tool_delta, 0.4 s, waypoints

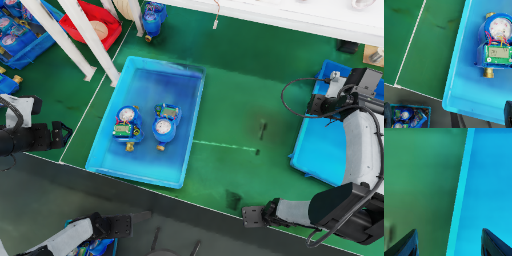R 433 617 309, 18 87 46, 96 -6 -27, 56. L -402 502 176, -2 89 46, 100 -1 6, 98. Camera 802, -2 94 35, 100 2 0

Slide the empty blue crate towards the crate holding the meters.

R460518598487497515501
